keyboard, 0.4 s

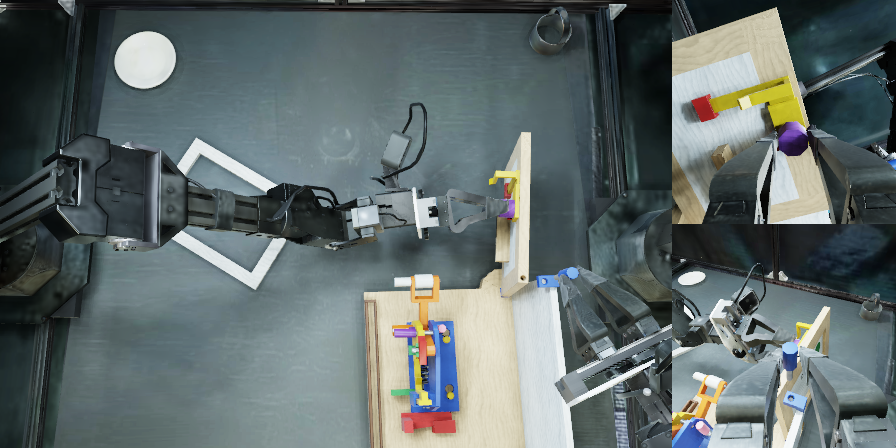R 251 598 63, -40 26 88, 91 0 41, 11. L 210 713 170, 97 -19 12, -17 -97 -20, 22. Camera 857, 0 98 20, 100 0 0

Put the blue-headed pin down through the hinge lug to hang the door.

R> f15 x11 L> d9 r2 w1 j4 x11
